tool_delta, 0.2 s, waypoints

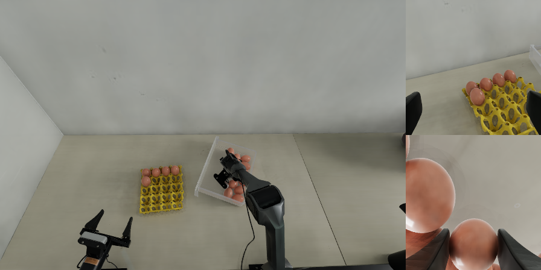R 185 928 496, 25 93 26, -63 -5 78, 42. L -287 753 223, 18 12 98, 97 13 -19, 99. Camera 968, 2 78 63, 100 -3 0

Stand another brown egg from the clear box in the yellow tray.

R492505456497502504495 L500500500500500500501
